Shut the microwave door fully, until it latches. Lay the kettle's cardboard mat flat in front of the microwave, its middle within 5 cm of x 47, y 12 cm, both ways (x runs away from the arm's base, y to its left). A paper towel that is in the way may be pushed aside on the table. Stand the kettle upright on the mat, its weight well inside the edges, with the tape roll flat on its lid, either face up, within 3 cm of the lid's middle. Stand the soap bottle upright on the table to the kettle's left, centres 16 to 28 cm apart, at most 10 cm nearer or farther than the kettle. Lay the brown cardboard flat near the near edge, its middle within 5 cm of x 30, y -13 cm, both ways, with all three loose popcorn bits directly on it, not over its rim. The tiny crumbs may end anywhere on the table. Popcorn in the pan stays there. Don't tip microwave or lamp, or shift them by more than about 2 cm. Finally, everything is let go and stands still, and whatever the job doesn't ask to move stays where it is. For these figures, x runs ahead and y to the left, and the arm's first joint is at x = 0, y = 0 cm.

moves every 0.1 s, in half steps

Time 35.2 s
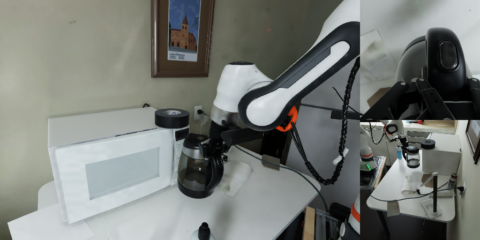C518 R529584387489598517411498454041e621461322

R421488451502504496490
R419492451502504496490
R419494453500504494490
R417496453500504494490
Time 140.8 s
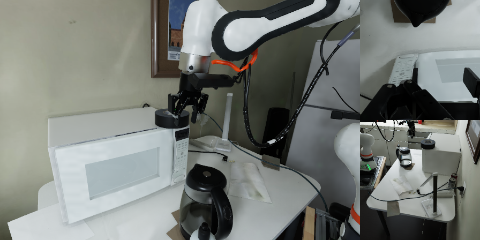C518 R504548390491599509415497447065e624464351

R465492540495484484500
R461490544497484484500
R457490545497482484500
R450486557497480486500
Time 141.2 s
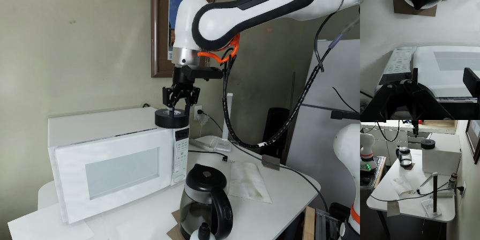C518 R499545399492600505419496442065e613463345

R459490545501482486500
R455490551503480484500
R451494553501478484500
R450500563499478484500
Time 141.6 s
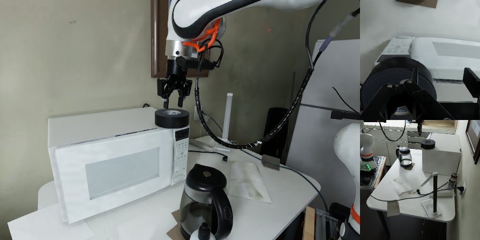C518 R493539407492600503424496435065e597464335

R456512555499482484500
R457524547499482484500
R458530537497482486500
R460532531493482488500
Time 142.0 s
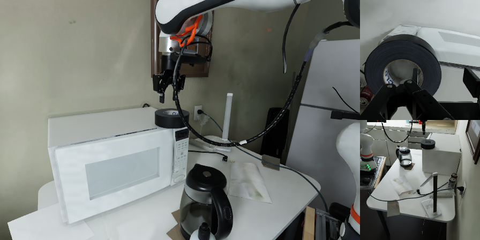C518 R489536416496600505428500430065e582470332

R464534526493484490500
R467536522491486491500
R471538514491488491500
R471538510490488493500
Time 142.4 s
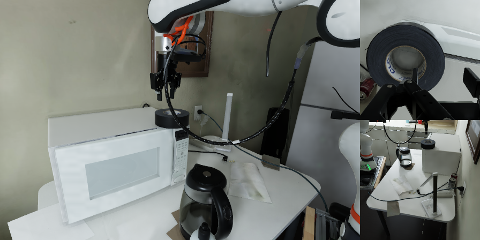C518 R486535421497600505431501427065e576474334

R474540506490490493500
R474540504490490493500
R476542504490490493500
R478544501490490493500
